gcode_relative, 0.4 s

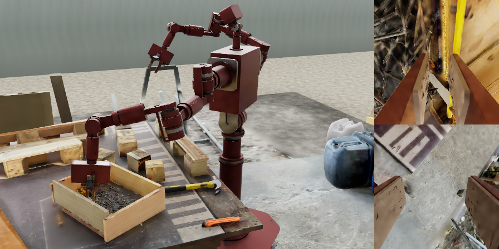R 570 -87 323, 32 42 -85, 94 -4 34, 46. L 213 923 51, 4 13 -99, 80 59 11, 14. Base. Camera -735 1911 830, 44 -83 -34, -88 -47 0

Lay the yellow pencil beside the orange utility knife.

T1 G91 G1 X0.0 Y0.0 Z0.0 A0.0 B0.0 C0.0 S44.9
T2 G91 G1 X5.7 Y-1.5 Z-0.3 A-0.1 B2.5 C-0.2 S12.3
